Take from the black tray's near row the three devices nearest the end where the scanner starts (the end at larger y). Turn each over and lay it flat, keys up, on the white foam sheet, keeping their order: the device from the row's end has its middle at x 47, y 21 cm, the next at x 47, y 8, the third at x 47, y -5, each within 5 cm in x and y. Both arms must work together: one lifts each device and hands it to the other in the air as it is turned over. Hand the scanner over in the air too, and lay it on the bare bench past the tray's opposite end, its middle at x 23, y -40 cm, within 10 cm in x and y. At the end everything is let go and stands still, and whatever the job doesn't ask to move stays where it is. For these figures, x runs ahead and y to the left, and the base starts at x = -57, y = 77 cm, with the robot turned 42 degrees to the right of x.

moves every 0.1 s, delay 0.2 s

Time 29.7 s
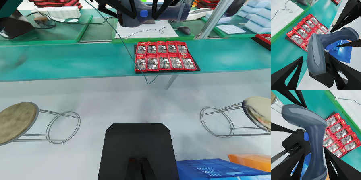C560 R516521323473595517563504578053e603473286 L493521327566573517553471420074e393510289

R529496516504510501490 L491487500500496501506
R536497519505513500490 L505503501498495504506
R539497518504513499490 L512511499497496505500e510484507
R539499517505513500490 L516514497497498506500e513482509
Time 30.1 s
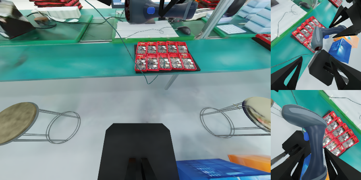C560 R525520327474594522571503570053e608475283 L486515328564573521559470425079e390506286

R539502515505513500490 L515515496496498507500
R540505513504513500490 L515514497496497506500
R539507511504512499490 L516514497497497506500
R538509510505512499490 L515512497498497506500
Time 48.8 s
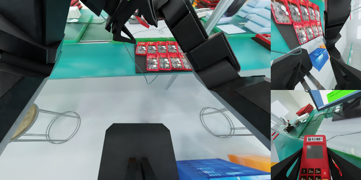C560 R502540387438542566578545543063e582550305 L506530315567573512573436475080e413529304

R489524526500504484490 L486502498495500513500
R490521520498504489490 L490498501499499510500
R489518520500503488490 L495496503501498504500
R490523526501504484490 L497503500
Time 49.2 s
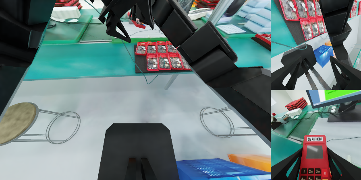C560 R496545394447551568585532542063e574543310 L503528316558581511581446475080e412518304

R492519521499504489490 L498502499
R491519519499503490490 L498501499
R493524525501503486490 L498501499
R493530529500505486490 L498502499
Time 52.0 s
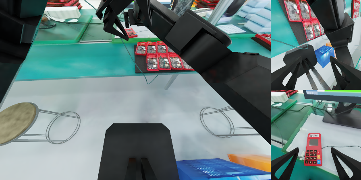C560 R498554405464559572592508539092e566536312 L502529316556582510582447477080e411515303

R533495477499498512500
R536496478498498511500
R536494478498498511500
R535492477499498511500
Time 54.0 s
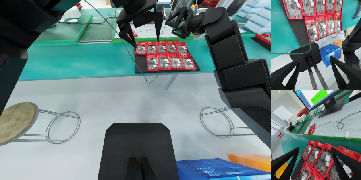C560 R545546372428533562566560545092e613563279 L510540320538592505591464479080e426506309

R529499487499501505500 L516512506498501507500
R526495485500500505500 L512513506498499507500
R528492480499498509500 L513518504498500510500
R539495477499500509500 L517523504498501512500
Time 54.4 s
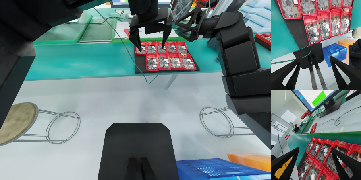C560 R554544365424525560558568546092e618565271 L516546322526597501595475480080e436502311

R528498486499501505500 L513513503499501507500
R526496485499500505500 L509514503499499506500
R529492480500499508500 L509519502498500508500
R537495479499501507500e510507472 L511523500498501510500e531492501
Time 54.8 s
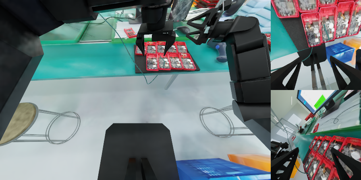C560 R563542359420517557548575546092e622568263 L519553323514599498597486480080e445499312

R527498485499500505500e506505481 L509515501499500507500e523492500
R519493487500500506500 L505509503501500504500
R519496488499500505500 L503510501500500502500
R522497488499500503500 L503513498
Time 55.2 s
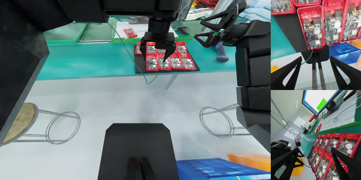C560 R572541353418510556540579546092e624570256 L521559322504600495598495481080e452498312

R519496490500500503500 L504513498500501502500
R516496492 L504513497
R515499493499501502500 L504511497
R514499493499500502500 L504509497499500501500
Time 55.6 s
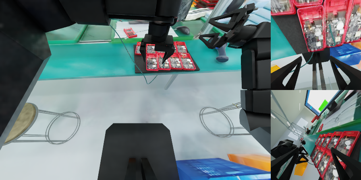C560 R577540350417506555537581546092e625570253 L521563322501600495598498481080e453499313

R514498494499501502500 L504510497
R514499495499501502500e500504493 L504510498499501501500
R514499494e498505494 L504510497
R511498497 L503508498
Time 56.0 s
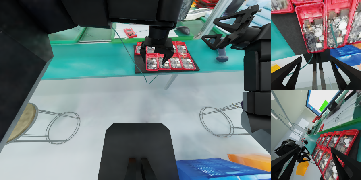C560 R579539347416505554534582546092e626571251 L521565322500600495598499481080e454500313

R506501499 L504506498
R503503500 L504504498
R503503500 L504504498
R502502500 L504504498
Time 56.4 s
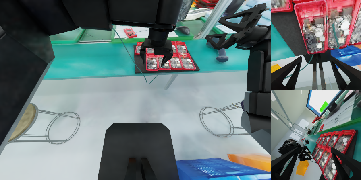C560 R582538347417504555534582546092e626571250 L521565322500600494598499481080e454501313

L504504498
L503504498
L502502500
hold
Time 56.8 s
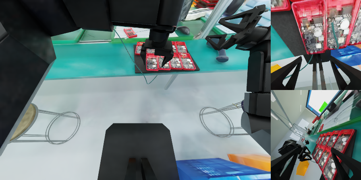C560 R582539347417504555534582545092e626571250 L522566322500600494598499480080e454501313

hold
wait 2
L499507500
L498514501
L498518500
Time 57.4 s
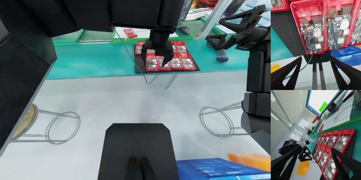C560 R582539347417504555534582545092e626571250 L522567322500600495598499480080e455503313

L498516501
L498509502
Re495506502 L498504503
Re494506502 L496503503
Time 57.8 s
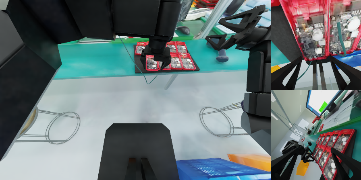C560 R582539347417504555534582545092e625572250 L522573322500600494598499480080e455506314

R499498500 L494503503
L490503503
L487503502
L485503502
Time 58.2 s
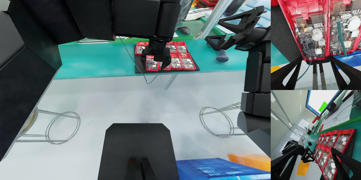C560 R582539347417504555534583545092e624573250 L522573322500600494598498479080e454507314

L483502503
L487501503500499501495
L492500502500500501495
L497499505
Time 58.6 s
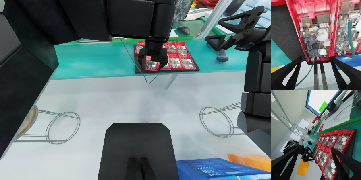C560 R582539347417504555534583545092e624573250 L518574323500600494598499480078e452507314

L499498510
L502498513
L503497516
L502497514502498501500
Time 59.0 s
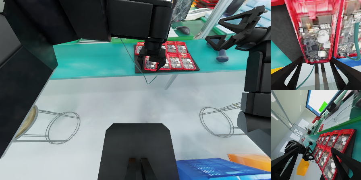C560 R582539347417504555534582545092e624573250 L518574324500600492598499478075e452507314

Re496504501 L502497508
Re496504501 L500497503501499500465
R499499501 L500497501501499500465
R497501501 L500486499501500498477
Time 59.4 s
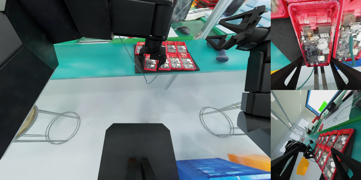C560 R583539346417505556535582545092e624573250 L519574326499600493598499479064e453506314

R498500500 L501475498502500496477
L501470500504500491477
L504469500505501486490
L500474502504499482490
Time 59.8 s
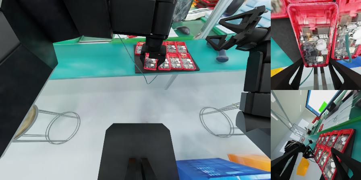C560 R583539347417504555534583545092e624574250 L521570326503600496598496479063e450506314

L501479500503499481490
L502482497503500480490
L503480497505500480490
L503480496505500479490
